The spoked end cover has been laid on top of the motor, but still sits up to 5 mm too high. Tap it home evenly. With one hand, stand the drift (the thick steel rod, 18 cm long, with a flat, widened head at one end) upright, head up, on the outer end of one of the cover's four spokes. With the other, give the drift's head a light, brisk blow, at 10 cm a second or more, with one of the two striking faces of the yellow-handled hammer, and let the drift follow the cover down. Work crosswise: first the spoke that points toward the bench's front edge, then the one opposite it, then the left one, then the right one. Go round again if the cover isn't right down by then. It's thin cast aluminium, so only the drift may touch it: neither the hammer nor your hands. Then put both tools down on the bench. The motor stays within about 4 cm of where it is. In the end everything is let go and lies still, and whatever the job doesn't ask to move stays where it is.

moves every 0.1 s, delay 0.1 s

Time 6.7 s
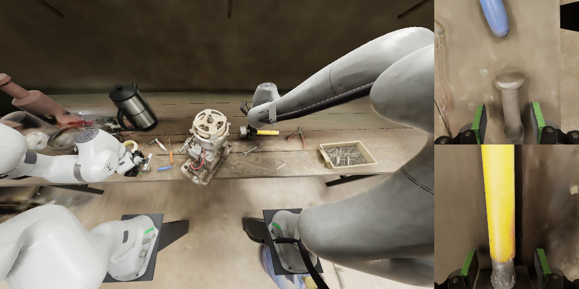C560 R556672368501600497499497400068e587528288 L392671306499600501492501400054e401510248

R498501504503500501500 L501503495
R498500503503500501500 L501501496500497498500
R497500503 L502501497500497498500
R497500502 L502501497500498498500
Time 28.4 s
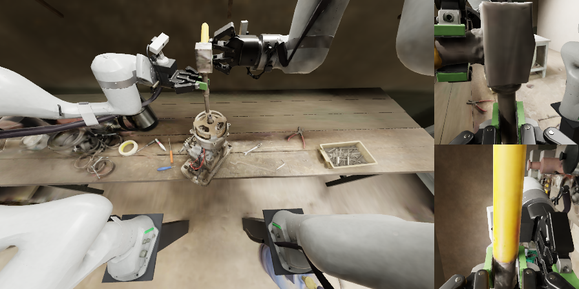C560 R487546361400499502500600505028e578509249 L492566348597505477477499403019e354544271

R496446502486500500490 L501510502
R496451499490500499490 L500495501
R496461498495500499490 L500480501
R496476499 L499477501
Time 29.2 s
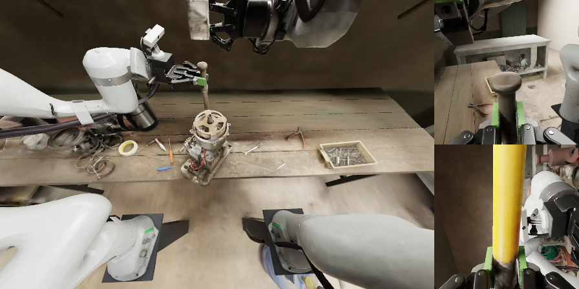C560 R485527358400500501500600493028e579508242 L490560346597504477477501403019e353543267

R475492466 L476488464
R477497467 L478493465
R483499474498502502490 L483493472
R488504483498502503490 L489497479497500498490
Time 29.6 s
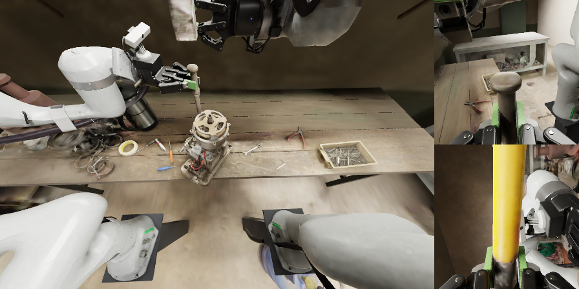C560 R478525348400503500503600494028e578508235 L484558337597507478478502403019e348542257

R493508491498503503490 L493500485497500497490
R495510496498503503490 L495501489497500497490
R495510498499503503490 L496500491498500496490
R494507498500502503490 L495499494498500496490
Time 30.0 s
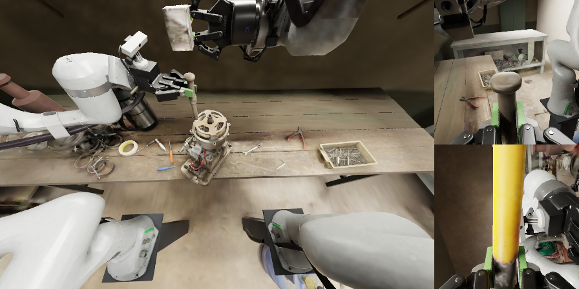C560 R477528344400503500503600492028e578508232 L482562332597508478478500403019e347541253

R494505498501502504490 L495498495499500495490
R493503497502502504490 L495498496499500495490
R493503497502502504490 L495498496500500495490
R494503497502502503490 L495497496500499495490
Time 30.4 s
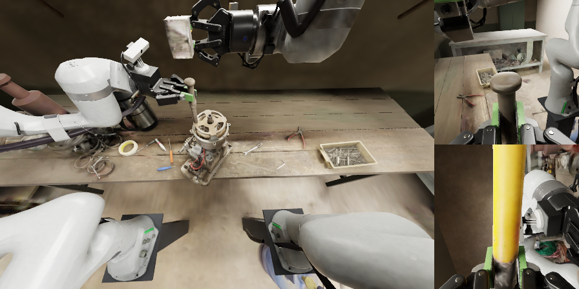C560 R476531344400503500503600491028e578508232 L482565331597509477477499403019e346541252

R494500498502502503490 L495494497500499495490
R495497500502502503490 L496492497500499495490e488515499
R496494500502502503490 L496492498500499495490e489515500
R496494500502502504490 L497492498500499495490
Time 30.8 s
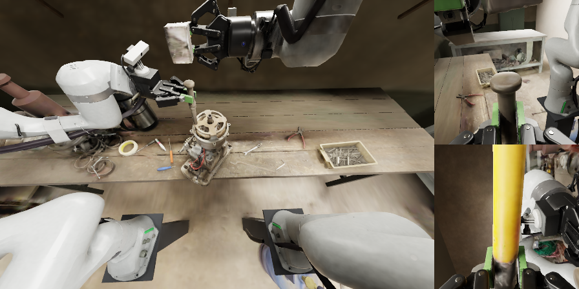C560 R476533343400503500503600491028e578508232 L481566331597508477477498403019e346542252

R496494500502502504490 L497492499500499496490
R496494500502502503490 L497492499500499496490
R497496500501502502490 L497492499501500496490
R498497500 L498493499501500497490
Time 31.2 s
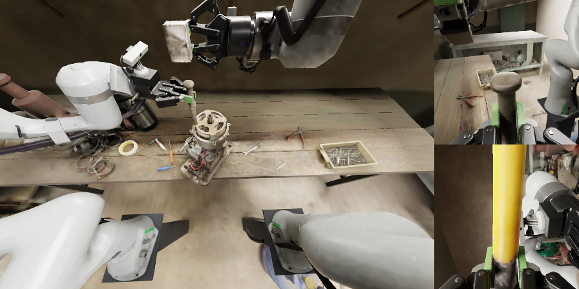C560 R475532343400501501501600491028e578508231 L481565330597507478478499403019e345543252

R499498499 L499495500
L500497500
hold
L502501500
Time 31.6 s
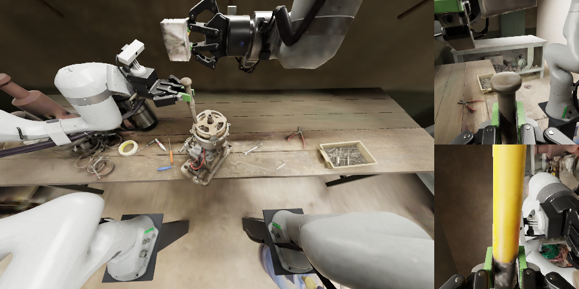C560 R475532343400500502500600492028e578508231 L480563330597504478478500403019e343546252

L502502500
L502502500
R499500501 L502507501
R498500500 L501512501
L501516501
L501518502
R499515500505500500490 L501515502
